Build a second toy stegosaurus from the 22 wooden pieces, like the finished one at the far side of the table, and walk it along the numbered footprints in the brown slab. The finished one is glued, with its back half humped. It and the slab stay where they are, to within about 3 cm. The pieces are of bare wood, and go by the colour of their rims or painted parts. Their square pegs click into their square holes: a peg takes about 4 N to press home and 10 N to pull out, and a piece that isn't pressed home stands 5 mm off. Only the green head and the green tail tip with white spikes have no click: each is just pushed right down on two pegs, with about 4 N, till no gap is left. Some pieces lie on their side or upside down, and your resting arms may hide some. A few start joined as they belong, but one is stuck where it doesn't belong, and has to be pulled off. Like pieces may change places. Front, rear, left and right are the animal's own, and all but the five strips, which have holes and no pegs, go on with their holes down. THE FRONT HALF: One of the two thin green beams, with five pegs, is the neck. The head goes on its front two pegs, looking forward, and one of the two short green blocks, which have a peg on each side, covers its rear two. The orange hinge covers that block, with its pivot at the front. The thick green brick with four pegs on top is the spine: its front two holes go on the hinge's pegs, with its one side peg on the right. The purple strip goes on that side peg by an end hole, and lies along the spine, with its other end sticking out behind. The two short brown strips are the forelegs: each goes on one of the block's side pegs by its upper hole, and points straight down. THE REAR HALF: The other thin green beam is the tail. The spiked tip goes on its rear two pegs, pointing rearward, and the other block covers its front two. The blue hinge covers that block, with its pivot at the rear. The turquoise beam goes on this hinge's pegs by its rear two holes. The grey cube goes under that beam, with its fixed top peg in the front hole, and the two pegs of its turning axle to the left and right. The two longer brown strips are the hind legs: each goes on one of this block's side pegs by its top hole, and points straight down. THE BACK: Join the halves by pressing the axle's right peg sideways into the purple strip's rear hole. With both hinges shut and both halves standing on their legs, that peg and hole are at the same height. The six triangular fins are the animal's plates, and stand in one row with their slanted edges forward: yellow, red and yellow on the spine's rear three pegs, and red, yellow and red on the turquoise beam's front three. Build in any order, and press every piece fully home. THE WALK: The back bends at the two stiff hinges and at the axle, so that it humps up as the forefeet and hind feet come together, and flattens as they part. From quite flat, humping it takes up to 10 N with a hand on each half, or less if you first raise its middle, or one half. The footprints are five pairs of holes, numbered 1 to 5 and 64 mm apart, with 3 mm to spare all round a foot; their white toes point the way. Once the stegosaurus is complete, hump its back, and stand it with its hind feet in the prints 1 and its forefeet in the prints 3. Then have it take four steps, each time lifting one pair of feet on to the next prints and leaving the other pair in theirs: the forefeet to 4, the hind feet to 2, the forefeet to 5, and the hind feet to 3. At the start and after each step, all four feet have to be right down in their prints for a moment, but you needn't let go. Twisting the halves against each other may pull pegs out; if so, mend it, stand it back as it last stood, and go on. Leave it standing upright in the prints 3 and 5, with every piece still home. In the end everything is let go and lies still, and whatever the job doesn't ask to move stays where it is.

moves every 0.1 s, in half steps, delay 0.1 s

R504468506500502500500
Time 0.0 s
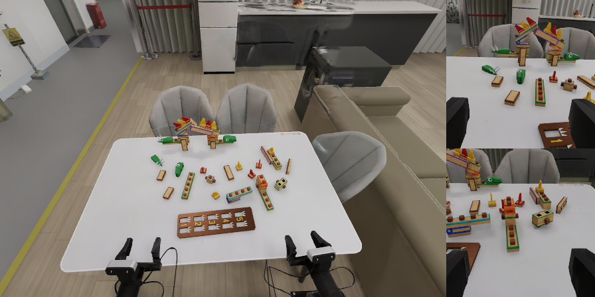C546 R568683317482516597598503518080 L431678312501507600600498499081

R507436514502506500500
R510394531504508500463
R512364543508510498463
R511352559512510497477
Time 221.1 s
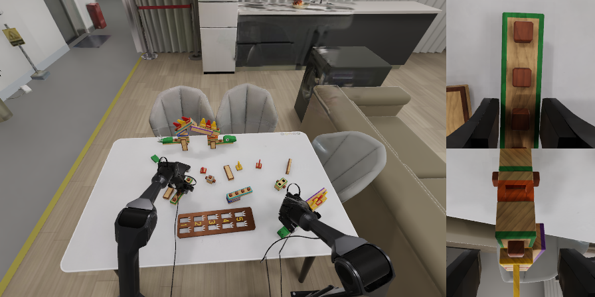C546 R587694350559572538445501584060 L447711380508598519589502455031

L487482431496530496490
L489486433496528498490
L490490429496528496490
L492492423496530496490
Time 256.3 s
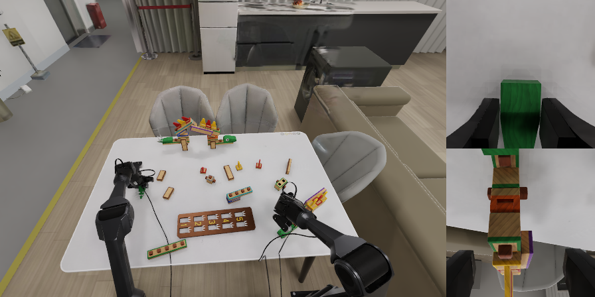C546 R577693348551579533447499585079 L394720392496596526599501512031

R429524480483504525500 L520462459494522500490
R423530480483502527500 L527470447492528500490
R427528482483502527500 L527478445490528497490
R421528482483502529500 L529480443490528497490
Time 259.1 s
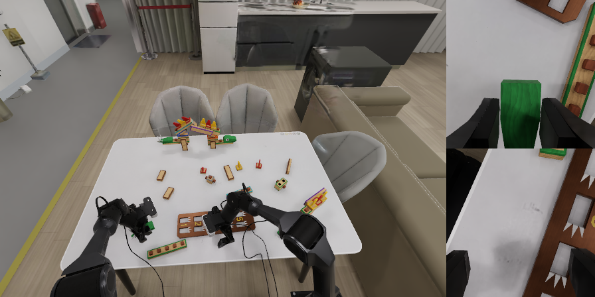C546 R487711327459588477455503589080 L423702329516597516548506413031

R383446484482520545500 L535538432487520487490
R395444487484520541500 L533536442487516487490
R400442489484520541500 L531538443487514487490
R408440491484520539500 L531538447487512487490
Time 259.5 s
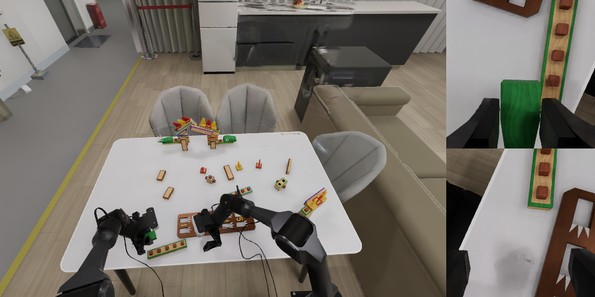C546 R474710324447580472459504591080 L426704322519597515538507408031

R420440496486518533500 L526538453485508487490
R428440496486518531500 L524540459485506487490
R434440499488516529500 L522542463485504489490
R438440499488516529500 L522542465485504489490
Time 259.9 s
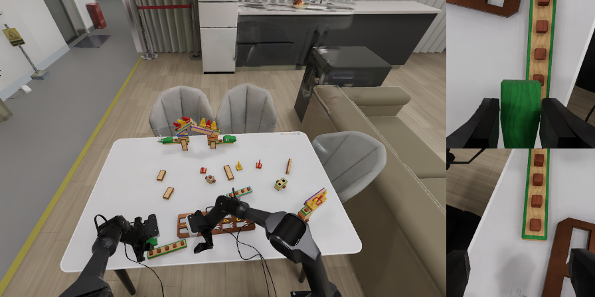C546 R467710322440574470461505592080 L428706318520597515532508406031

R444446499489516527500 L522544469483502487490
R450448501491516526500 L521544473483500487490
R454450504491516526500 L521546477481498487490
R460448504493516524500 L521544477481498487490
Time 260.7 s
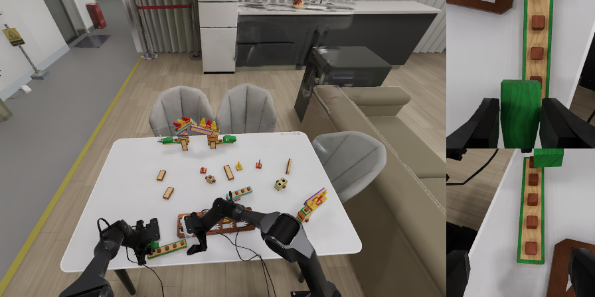C546 R461711322435569470463505593080 L428711317519597516530510405031

R474442505493514518500 L521534473479498487490
R478448503493512516500 L521532471481498487490
R482456501495508512500 L521532471481498487490
R488470499496506508500 L521532471481498487490
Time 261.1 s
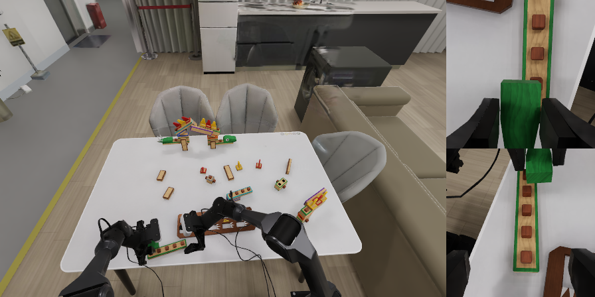C546 R459706322430565472467505594080 L428712317520597515531508405031

R494484500496504504500 L517526477483498489490
R496492502 L511516485488500493490
L506508490492500496490
L504502492
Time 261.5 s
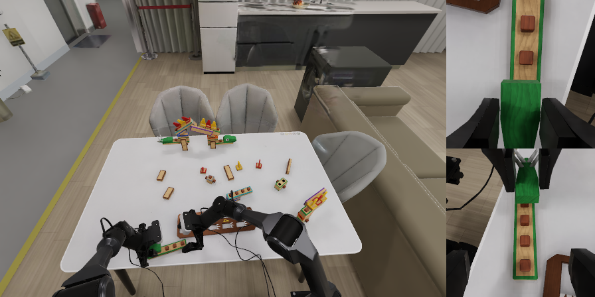C546 R458705322428564472468506595080 L430715315524597510532502405031

L504500492
L502500494
hold
hold
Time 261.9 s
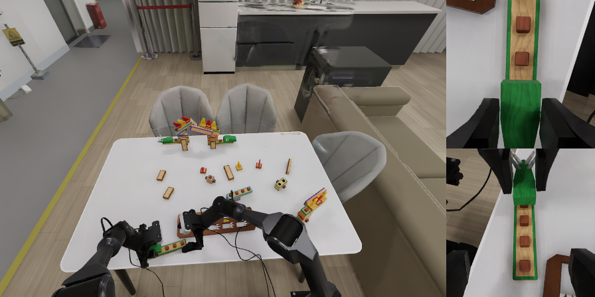C546 R458704322428564472468506595080 L430715315524597509532500405031

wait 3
L500502500
L498504500502500496490
L498506500502500494490
L500508500502500494490
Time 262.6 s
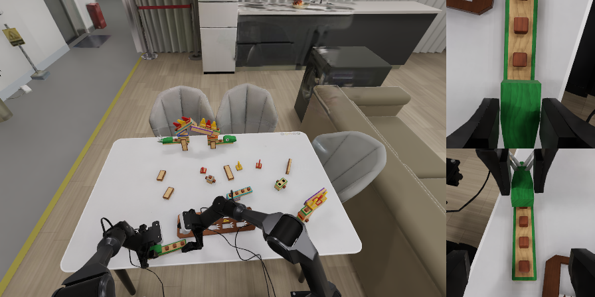C546 R458704322428564472468506595080 L430715314526596508531500405031

L500506500
L500506502
L498506502
L496506504
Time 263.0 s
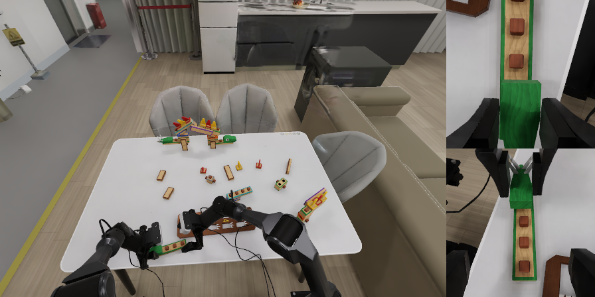C546 R458704322428564472468506595080 L431716314528596508530499405031

L496506504
L496506504
L496508506
L496512506
L498510506
L498510506
L498510504
L496510504
L496510504
L496510504
L498510504
L498510504
L498510504
L496510504
L496510504
L496510504
L498510504
L500500500500500500490
L502488498
L500486500
L500484500
L498486502
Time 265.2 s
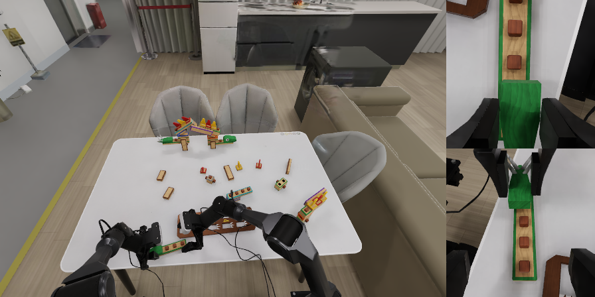C546 R458704322428564472468506595080 L432716313529595507530498405031

L496488506
L494494508
L494500510502498504490
L492504510502498506490
L489508511504498506490
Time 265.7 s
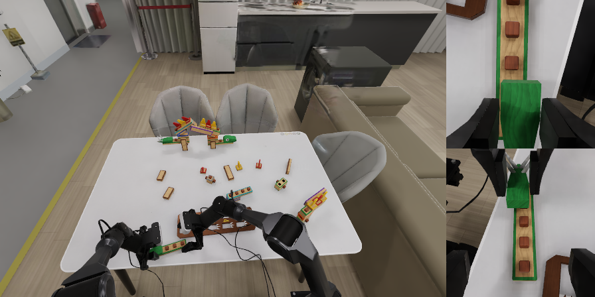C546 R458704322428564472468506595080 L432715313529595507531498405031

L489506511504500506490
L492504510504500506490
L496502508
L496502508
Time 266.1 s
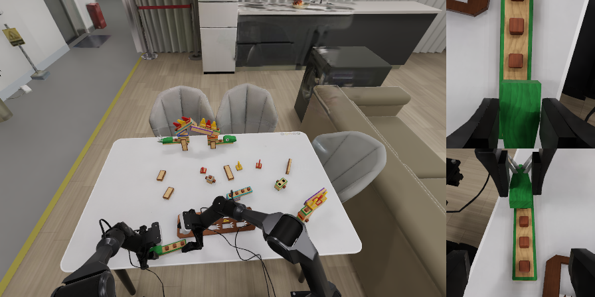C546 R458704322428564472468506595080 L431716314528596508531499405031

L494502506
L494502506
L496500504
L498500504
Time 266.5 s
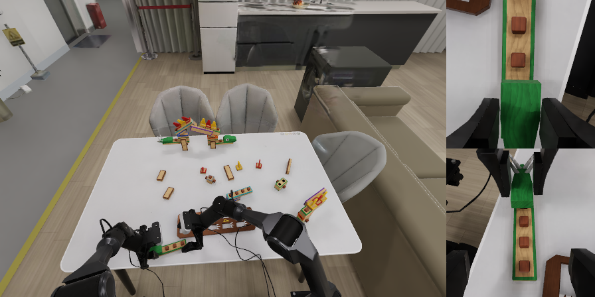C546 R458704322428564472468506595080 L431716314527596508531500405031

hold
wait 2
L500500500500500496490
L498500500502498494490
L500500500
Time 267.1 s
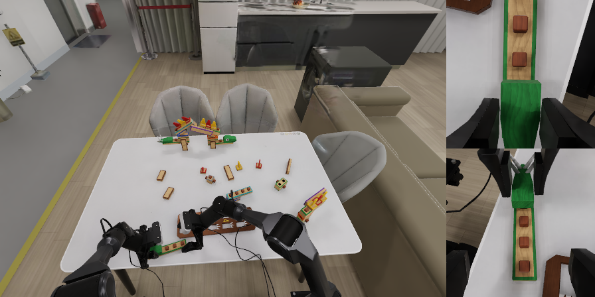C546 R458704322428564472468506595080 L430716314527596509531500405031

L502502500
L502504498
L502506498
L502506498
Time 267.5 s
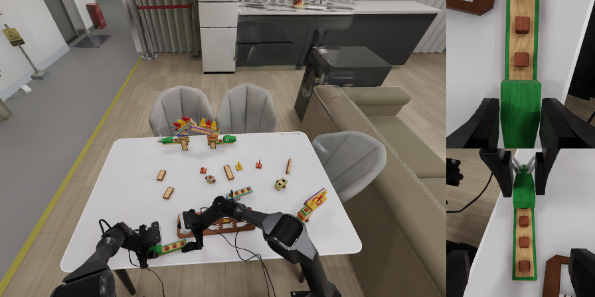C546 R458704322428564472468506595080 L430717315528596509530501405031

L502506496
L502506496
L502508498
L502506498
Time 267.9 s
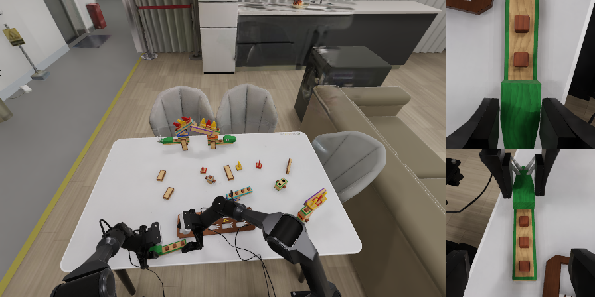C546 R458704322428564472468506595080 L430717315528596509531501405031

L502504498
hold
hold
hold
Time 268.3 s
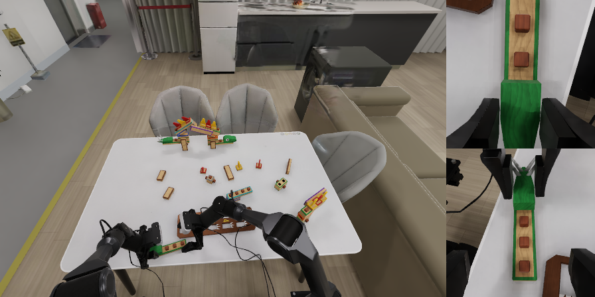C546 R458704322428564472468506595080 L430718315528596509531501405031

hold
hold
hold
hold
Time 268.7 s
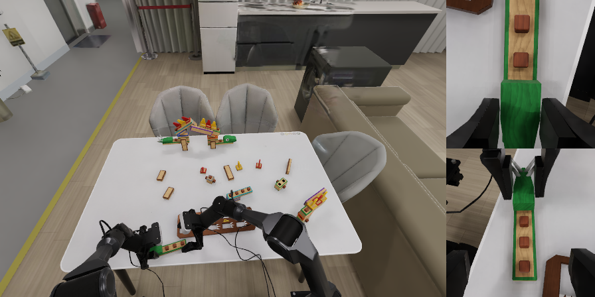C546 R458704322428564472468506595080 L430718315528595510531501405031

L500504500
L498506500500500496490
L496514496498500498490
L496520492
L495524486494500502490
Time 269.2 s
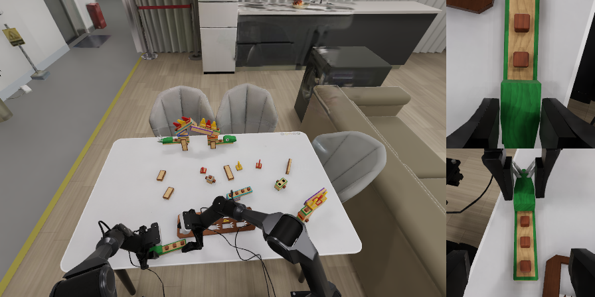C546 R458704322428564472468506595080 L430719315529595510531501405031

L495530482492500504490
L493532478492502502490
L491532480494502500490
L491530480494502500490
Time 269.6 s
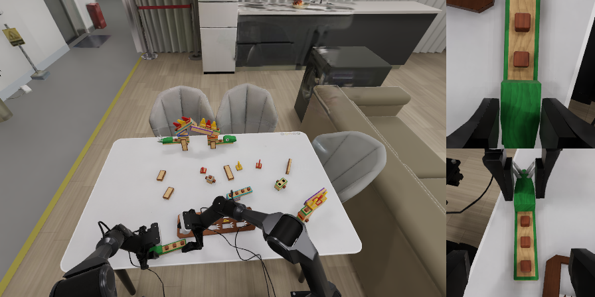C546 R458704322428564472468506595080 L430719315531595511532501405031

L491530480494502502490
L493526478490502507490
L497526476487502513490
L495526476487502513490
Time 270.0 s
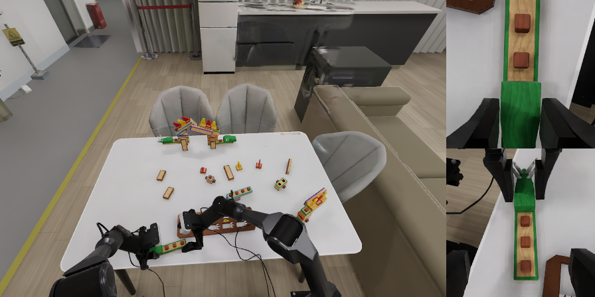C546 R458704322428564472468506595080 L430719315531594511532501405031

L495524476487500511490
L493524478490502505490
L493526478492500502490
L493526478492502500490
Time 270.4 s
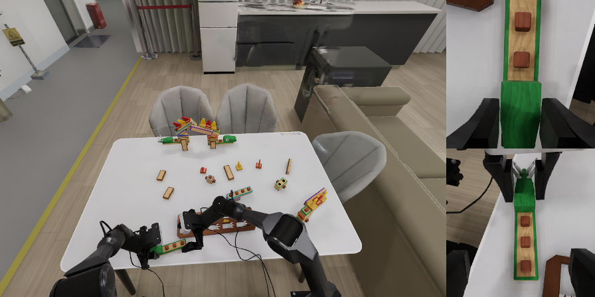C546 R458704322428564472468506595080 L430719315529595510532501405031

L493526476492504502490
L497514484494502502490
L498504492498502500490
L498500496
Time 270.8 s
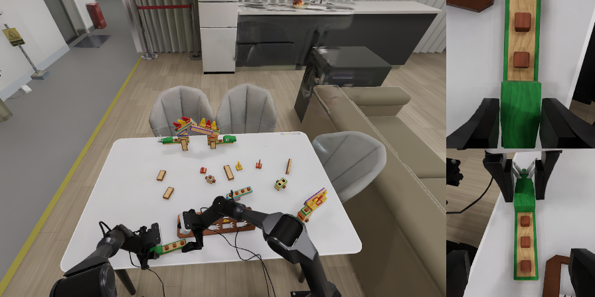C546 R458704322428564472468506595080 L430719315530595511532501405031

L500500496498502500490
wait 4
L500500498500500500522
L500500500500500500522
R506472504502498500500 L498492500500500500518
R510442508504496498500 L496484500
R510444506 L496484500
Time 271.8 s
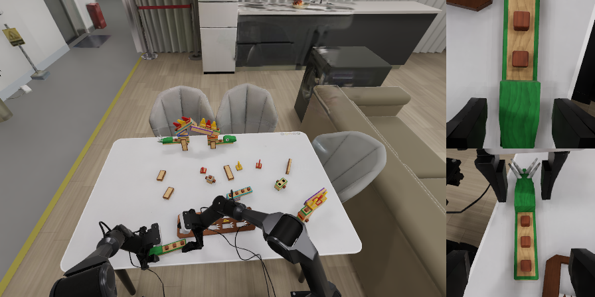C546 R458702323429564471467506594080 L430720314529595510532500405051

R525440519510496493481 L494474502
R542442532519494489481 L492462504
R548446538521494487490 L492458504
R558458547523496483500 L492454508502492502500
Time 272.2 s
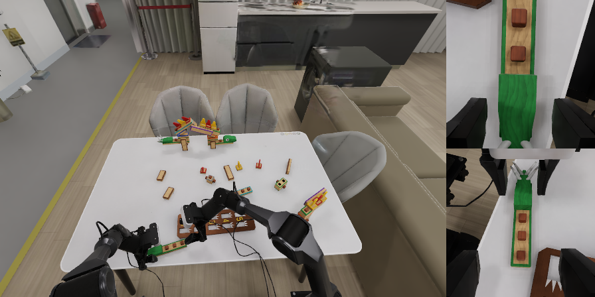C546 R464694327434570473463501593062 L429716314529595510531500405051

R561472553525496481500 L489452511504486504500
R557482553525498481500 L489456513504482506500
R559490557525500481500 L489458517504478506500
R563492559527500481500 L489460521506472508500
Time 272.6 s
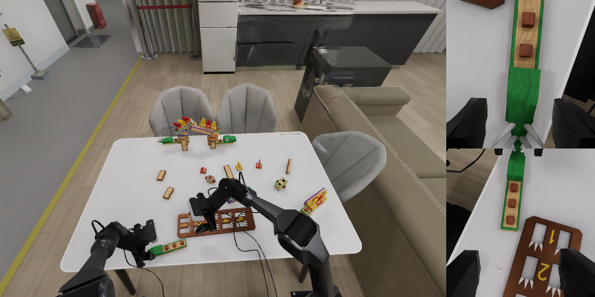C546 R473691334444580479459495591062 L427711315526596512540501408051

R559494557525500483500 L491460524508470508500
R563496561527500481500 L493460526510470508500
R565500563529500481500 L492458530512470507500
R565502563529500481500 L490460532512470507500
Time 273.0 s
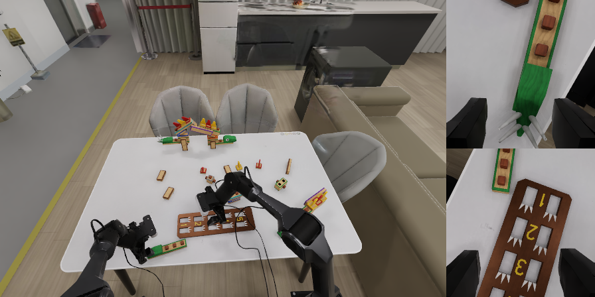C546 R484691342454588487457490590062 L425707317520597517554504416051

R567502565529500479500 L490458534514470507500
R571504566529498477500 L490456534516468507500
R571504566529498477500 L490454534518468507500
R575502564527496477500 L492452534518468505500
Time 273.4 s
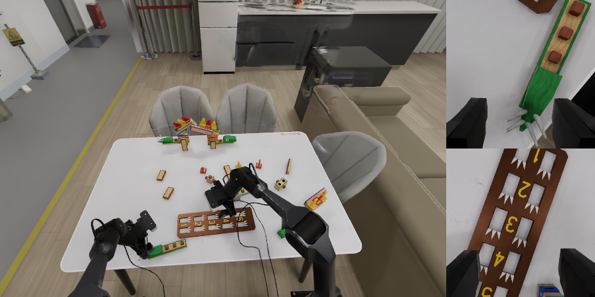C546 R495692350465594496454487588062 L425703319514597522567507426051

R577504564527496475500 L492450538520470505500
R579504566527496475500 L490448538522470503500
R579504566527496473500 L490446538524470503500
R581504564527496473500 L492444540526468503500
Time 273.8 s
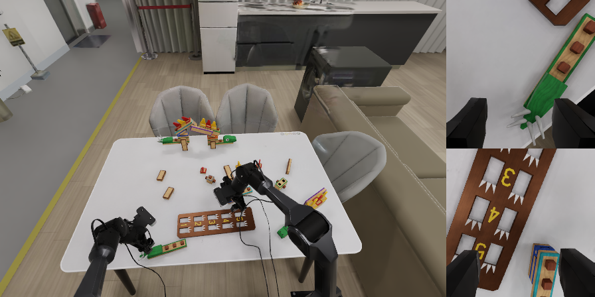C546 R507693358477597504451485586062 L424698321510596528578510439051

R583502562527494471500 L492442542526468503500
R585504562525494471500 L492440542528470501500
R589508561524494469500 L490438544530470500500
R589510559524494467500 L492436544530470500500
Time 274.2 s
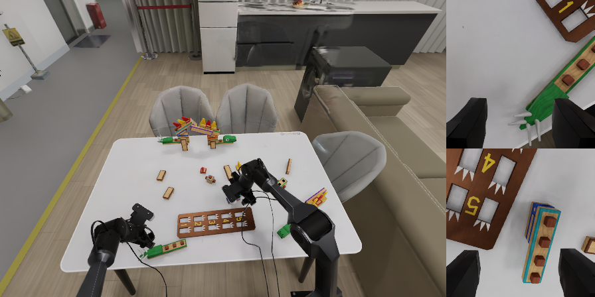C546 R519694365490599513448484584062 L424693322505594534587512453051

R593512557522492465500 L492434544532470500500
R593514557522492465500 L492432542532470500500
R593514559522492465500 L492432542534472498500
R593516559520490465500 L494430542534472498500
